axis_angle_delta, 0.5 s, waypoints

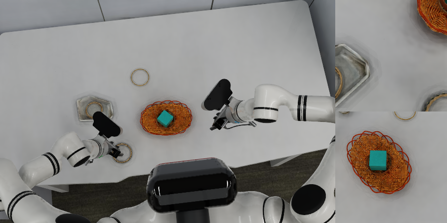R 310 -146 163, 20 20 -96, 72 -69 1, 8. L 285 205 28, 20 -19 -96, -70 -71 0, 18. Camera 17 49 1366, 27 -3 -96, -12 -99 0

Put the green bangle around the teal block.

right position: 0.0 0.0 0.0; gripper: 0.7
left position: -0.3 -0.3 -1.3; rotation: -0.76 0.27 -0.59 0.3; gripper: 1.9
